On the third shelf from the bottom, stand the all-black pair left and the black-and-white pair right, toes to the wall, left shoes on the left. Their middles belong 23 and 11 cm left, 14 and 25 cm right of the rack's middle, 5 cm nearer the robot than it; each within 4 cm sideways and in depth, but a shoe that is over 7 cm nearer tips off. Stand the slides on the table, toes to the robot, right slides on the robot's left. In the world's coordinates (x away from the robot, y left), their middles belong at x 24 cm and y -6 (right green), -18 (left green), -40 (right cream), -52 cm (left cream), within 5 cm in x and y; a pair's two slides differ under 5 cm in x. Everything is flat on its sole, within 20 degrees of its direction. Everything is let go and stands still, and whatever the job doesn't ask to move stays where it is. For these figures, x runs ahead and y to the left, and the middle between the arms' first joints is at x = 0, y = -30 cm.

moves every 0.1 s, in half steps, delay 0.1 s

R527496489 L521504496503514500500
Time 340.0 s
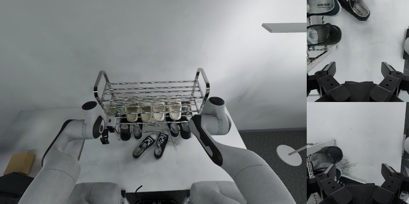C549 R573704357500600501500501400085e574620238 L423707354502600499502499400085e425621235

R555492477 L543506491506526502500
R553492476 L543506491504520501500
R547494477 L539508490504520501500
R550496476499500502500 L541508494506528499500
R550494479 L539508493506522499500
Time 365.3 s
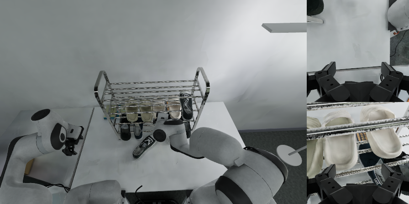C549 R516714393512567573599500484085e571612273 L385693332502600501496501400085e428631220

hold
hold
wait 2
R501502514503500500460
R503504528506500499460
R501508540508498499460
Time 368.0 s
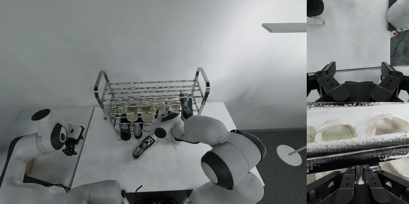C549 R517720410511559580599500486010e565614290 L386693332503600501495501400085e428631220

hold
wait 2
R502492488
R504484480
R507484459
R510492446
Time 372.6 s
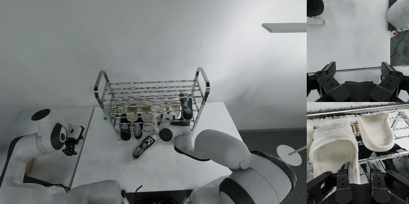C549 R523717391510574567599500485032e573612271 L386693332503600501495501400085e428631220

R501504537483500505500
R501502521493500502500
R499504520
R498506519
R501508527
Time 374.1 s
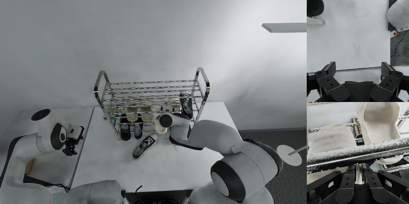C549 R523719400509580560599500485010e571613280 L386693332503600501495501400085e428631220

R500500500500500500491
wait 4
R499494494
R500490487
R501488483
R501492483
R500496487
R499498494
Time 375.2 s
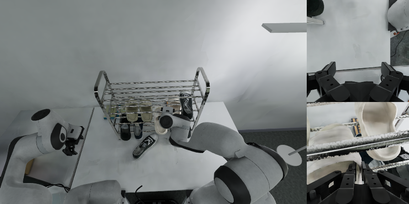C549 R523717397509580560599500485009e572612277 L386693332503600501495501400085e428631220

hold
hold
hold
R492488475502516501491
R484474451502534501491
R484476456501524498491
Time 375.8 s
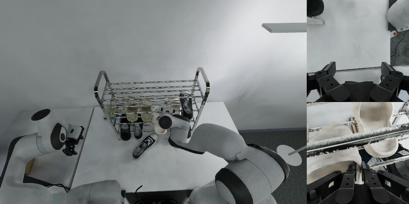C549 R522716394513580559597501477009e572612275 L386693332503600501495501400085e428631220

R486484457502522501491
R494494459502532507491
R486490437503540503491
R480486432505538504491
R494498444503538505491
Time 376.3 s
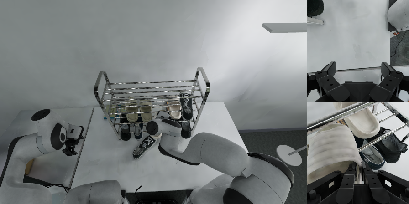C549 R518711380528579554587504450009e573612267 L386693332503600501495501400085e428631220

R499506450503538505491
R502504453503540505491
R499504453503538505491
R507510459502538504491
R510514462502538504491
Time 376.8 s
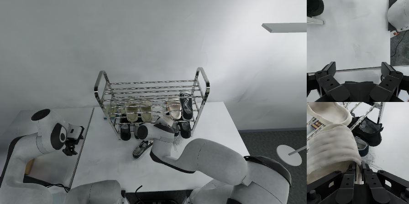C549 R519713367541580544563510423009e572613265 L386693332503600501495501400085e428631220

R509518466502538504491
R511520470503538505491
R513524472501540506491
R514526473501540506491
R515526476501538506491
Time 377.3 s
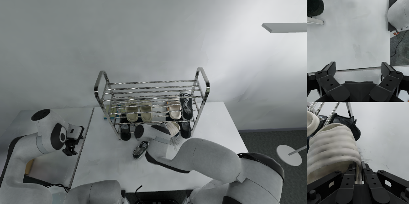C549 R522718358550582528531513406009e570613267 L386693332503600501495501400085e428631220

R515528476502538504491
R515530476501538506491
R516530477499538504491
R515528479501538506491
R516530477500538503491
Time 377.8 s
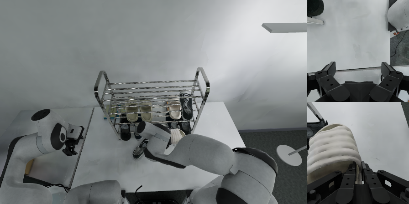C549 R526726351553584509496514401009e567613271 L386693332503600501495501400085e428631220

R513532477500538503491
R515532479499540504491
R515530481501540506491
R516530480502538504491
R513534477502538504491
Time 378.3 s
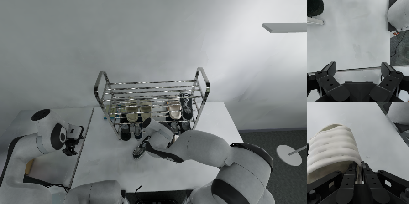C549 R531733345550586490460512409009e566613276 L386693332503600501495501400085e428631220

R513534477499538504491
R514532480499538504491
R514532480500538503491
R512534479502538504491
R515534479501538506491
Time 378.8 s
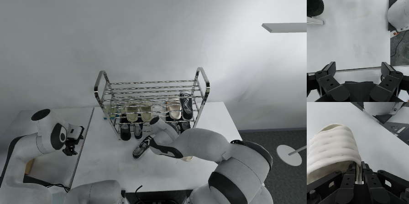C549 R534742339540588474431510429009e566613278 L386693332503600501495501400085e428631220

R514532480501538506491
R512532479500538503491
R512532479500540503491
R514536480500540503491
R514536483500538503491
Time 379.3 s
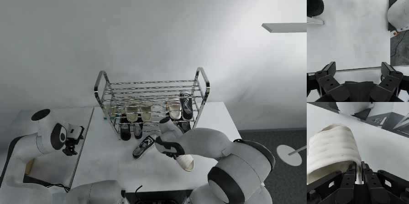C549 R537750333525589461409507458009e567613280 L386693332503600501495501400085e428631220

R512536482500538503491
R511538483499538504491
R514540483499538504491
R513548487500536503491
R509548492502530501491
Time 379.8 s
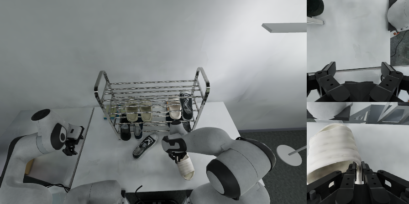C549 R540759328507589455400504492009e567613284 L386693332503600501495501400085e428631220

R505538497502520501491
R502530501500510500491
R501524506
R502526504500504500491
R502518504
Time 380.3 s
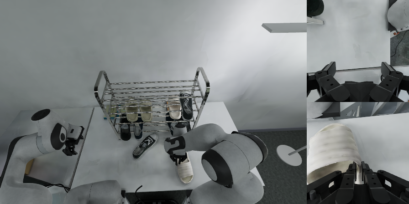C549 R541768327500589455400503505009e566615291 L386693332503600501495501400085e428631220

R502512504
R501512506
R501516506
R502518507
R502518507
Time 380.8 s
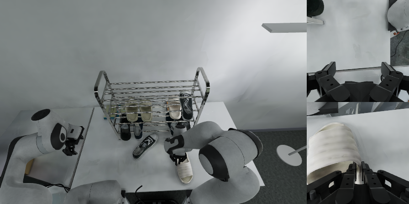C549 R541771328500589454400503506009e565616295 L386693332503600501495501400085e428631220

R502514504
R502510504
R503506503
R503506503501500498519
R503506503501500498519
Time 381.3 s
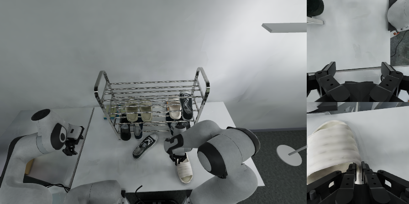C549 R541772328500589454400503506009e565617298 L386693332503600501495501400085e428631220

R503506503501500498518
R501500498500500500510
hold
hold
hold
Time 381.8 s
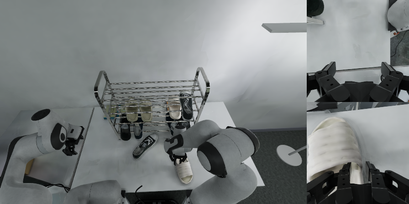C549 R542773329500589455400503506028e565616297 L386693332503600501495501400085e428631220

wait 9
R498486519513498500500
R497470536524498502500
R499446527527488499540
R503436505521480494540
R504424485514472489540
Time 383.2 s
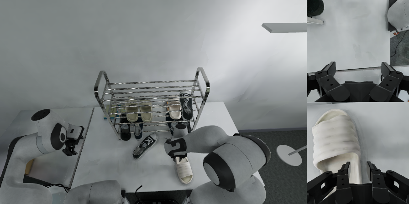C549 R541765334502595469400502500036e568614285 L386693332503600501495501400085e428631220

R507418469509468486540
R510416456504466483537
R508420455504466483529
R509424454503466484521
R511426455501466486513e530534387
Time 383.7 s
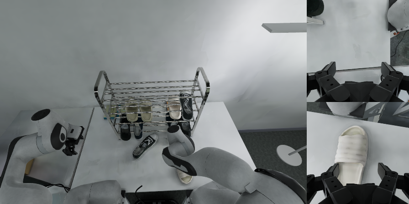C549 R543744326522595478406515470076e576615254 L386693332503600501495501400085e428631220

R517428454501466486500e535542394
R518428455500466487500
R520430457499464489500
R524432458499464489500
R527436463499464492500
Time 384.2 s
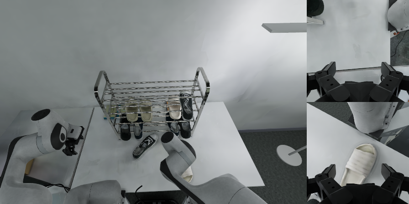C549 R547725314539591489423526442085e588626230 L386693332503600501495501400085e428631220

R531438466499462494500
R534442471499462494500
R534446474498464493500
R532448482498464493500
R532448490497462495500
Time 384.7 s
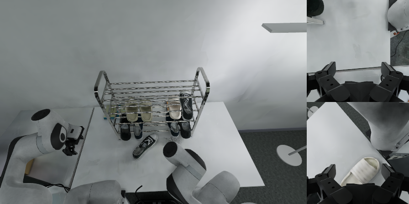C549 R555710306547588503449529419085e607642219 L386693332503600501495501400085e428631220

R530450498497462495500
R529456503497462495500
R524460515495462493500
R523460519494464495500e537524512
R520464529494464495500e530514517
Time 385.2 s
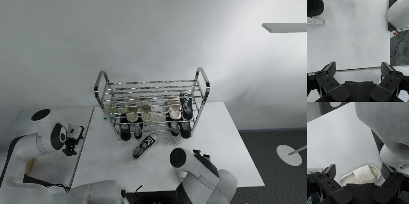C549 R562698307548586516482527405085e620652220 L386693332503600501495501400085e428631220

R518468535495464493500
R516476544495462493500
R511480550494462495500
R507484558495462496500
R505486561497462495500
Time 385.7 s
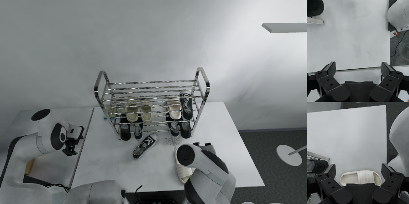C549 R566691317546585527517521404085e627654226 L386693332503600501495501400085e428631220

R501494565497462495500
R500502570497462495500
R493510575500462497500
R491512575500462497500
R495510545500478500500
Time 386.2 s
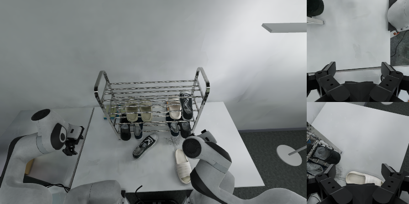C549 R566690334538584540550517415085e632653233 L386693332503600501495501400085e428631220

R492512545501480498500
R486516558503470497500
R487518551503476500500
R486522548502478501500
R479520555504470498500
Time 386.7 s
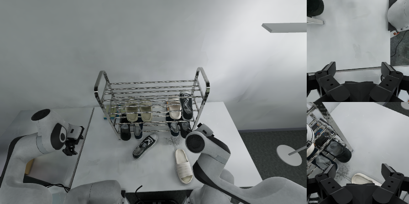C549 R564693346530583548567517428085e635652238 L386693332503600501495501400085e428631220

R481524552504474501500e515498533
R478528549503478500500e512490539
R470524553504474498500
R470528556504476498500
R469528554505478497500
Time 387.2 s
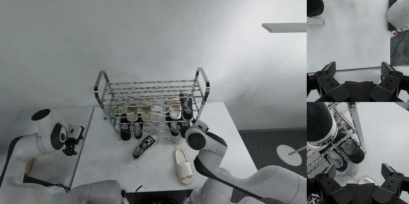C549 R559699359519581556582518446085e637650245 L386693332503600501495501400085e428631220

R465526556508476496500
R459532560508476496500
R474522538504486498500
R471518536504488495500
R463518545506484492500
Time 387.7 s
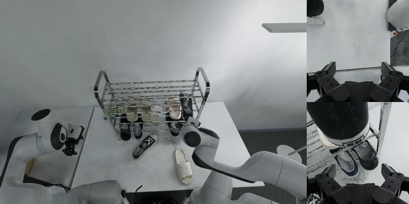C549 R552705371512577563591517462085e633640255 L386693332503600501495501400085e428631220

R450532558508482491500
R466520542507488495500
R468514539505490494500
R466516545506488492500
R455522556506488489500
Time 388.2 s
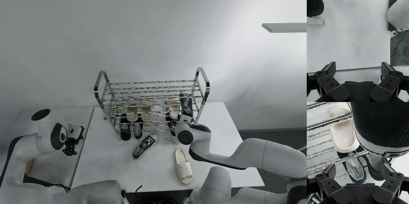C549 R544709382509573568596511475085e625630267 L386693332503600501495501400085e428631220

R460516542506492492500
R473508533505494494500
R482506529502494494500
R480506530502494494500
R479504526502494494500
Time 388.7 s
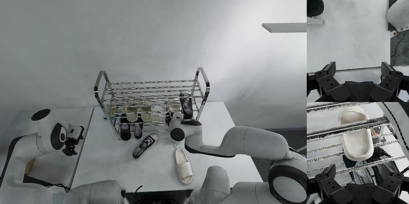C549 R536712392511569572598505481085e612622279 L386693332503600501495501400085e428631220

R485506519e466486513
R490506515501496498500e471488510
R487504516
R487504513503498497500
R487504513
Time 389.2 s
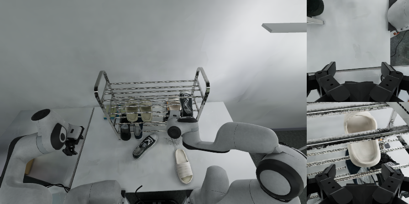C549 R534713397511568573599502484085e605619282 L386693332503600501495501400085e428631220

R488506511503496497500
R492504509
R496504502
R496502499
R496502499
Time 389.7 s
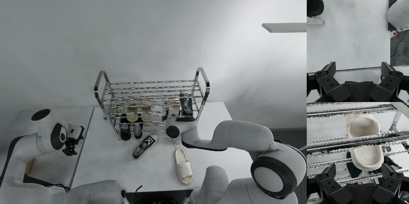C549 R532713399511566574599500486085e602618284 L386693332503600501495501400085e428631220

R496502499
R497502500
hold
hold
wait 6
R499504514506498499460
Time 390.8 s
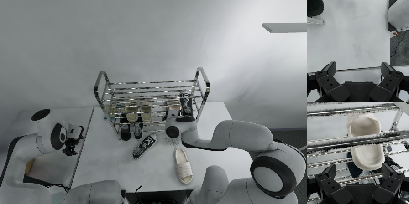C549 R532713399510566574599500486085e601617284 L386693332503600501495501400085e428631220

R499506530511498499460
R500510538514496499460
R498508537515496497460
R498508537516494500468
R498508537516494500477
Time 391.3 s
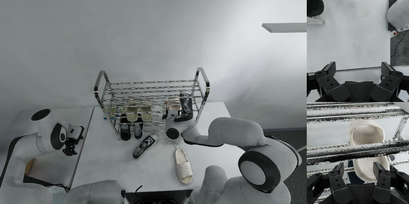C549 R532715406509558581599500489051e593616287 L386693332503600501495501400085e428631220

R497514529510496500486
R499518520506500499494
R499522514
R499522517
R500514510
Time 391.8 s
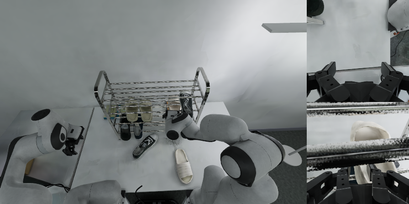C549 R532719412508553585600500491032e581614291 L386693332503600501495501400085e428631220

R499504504
R500498497499500502468
R501500498497500500468
R501500498498500499472
R501500498500500500481
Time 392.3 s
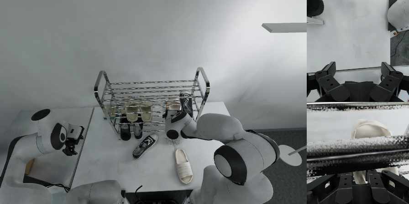C549 R531720413507553585600500491017e577614292 L386693332503600501495501400085e428631220

R503502500500500500487
R501500498500500500488
R500500500500500500488
R500500500500500500489
hold
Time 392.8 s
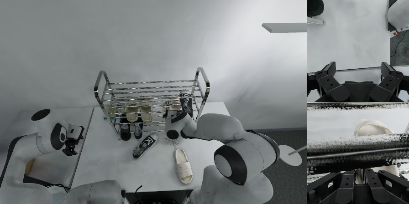C549 R532720413508553584600500491011e578614291 L386693332503600501495501400085e428631220

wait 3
R498492490
R495484481
R491486464
R490494458
R481500451
R478498448
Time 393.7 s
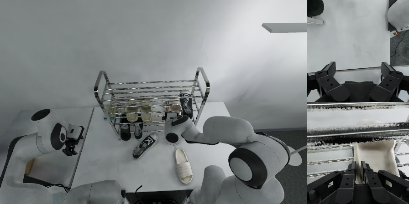C549 R529718406507553584600500491011e588615289 L386693332503600501495501400085e428631220

R479498447500502500490
R483498448e522502482
R482498449e515500481
R481498454
R490498468
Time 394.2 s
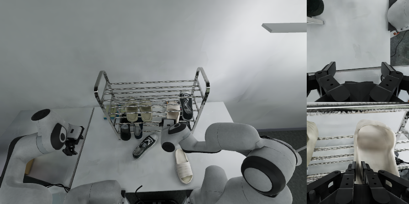C549 R524718393508553584600500491011e594616285 L386693332503600501495501400085e428631220

R492498475500502500490
R491498480
R488498477
R491498480
R494498485
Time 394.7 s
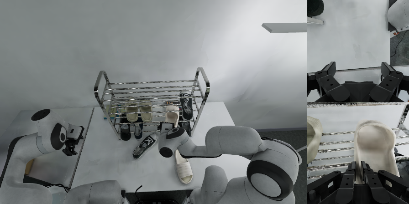C549 R521718386508553584600500490011e596616284 L386693332503600501495501400085e428631220

R497502487
R499506489
R500508487
R499506489
R497502495
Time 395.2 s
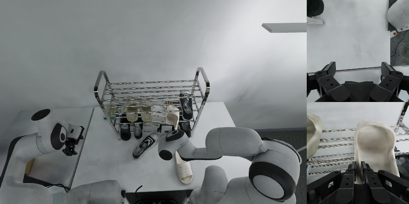C549 R521719383509553584599500490010e597616284 L386693332503600501495501400085e428631220

hold
R498500499502502501521
R498500499502502501521
R498500499500500500520
R499502502500500500512
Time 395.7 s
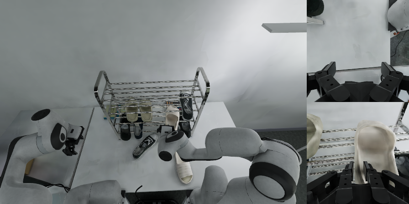C549 R520719383509553584599500489024e597616284 L386693332503600501495501400085e428631220

R502502501
hold
hold
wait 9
R498490512493498502500
R495480525487496507500
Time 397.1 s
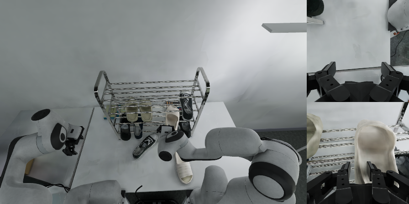C549 R520720383509553584599500489032e597616284 L386693332503600501495501400085e428631220

R498480540478494508500
R503490544478494505500
R503502547476492501500
R501502552473490499500
R502504551476490501500
